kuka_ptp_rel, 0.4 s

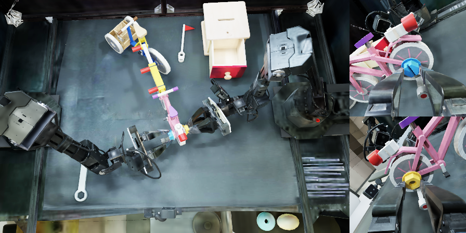R joints -6 30 62 -26 -93 31, -61 -76 72, -35 94 0, 79 30 -54, 22. L joints -32 34 36 -56 -78 46, -88 -5 73, 35 -93 -2, -82 -30 -48, 23. Camera -290 -27 914, 30 0 -95, -3 -100 -1

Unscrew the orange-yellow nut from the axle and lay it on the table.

R: PTP_REL {A1 0.72, A2 0.41, A3 0.32, A4 0.80, A5 -1.14, A6 -30.31}
R: GRIP(0.0)
L: GRIP(0.0)
